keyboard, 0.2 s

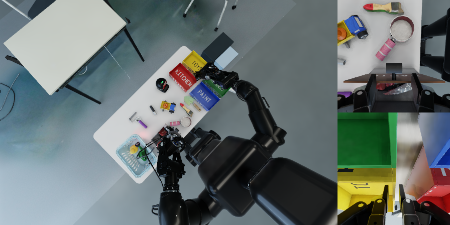R 238 997 445, -45 77 45, -69 1 -72, 19. L 47 778 -52, 18 96 20, 73 1 -68, 55. Camera 1047, 0 100 10, 100 0 0

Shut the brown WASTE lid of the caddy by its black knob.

R> d2 r7 s3
